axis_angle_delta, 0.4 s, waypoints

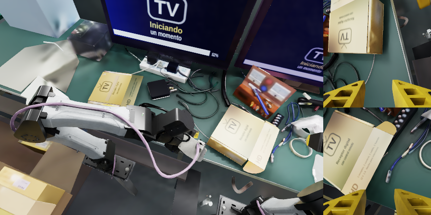R 261 -392 209, 43 37 -82, 24 -93 -29, 30. L 143 -17 175, 37 -58 -72, -82 16 -55, 29. Camera -123 -3 750, 52 20 -83, 35 -94 0

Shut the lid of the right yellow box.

right position: 0.0 0.0 0.0; gripper: 3.0
left position: 0.1 0.9 1.6; rotation: -0.54 -0.73 0.41 3.6; gripper: 3.0
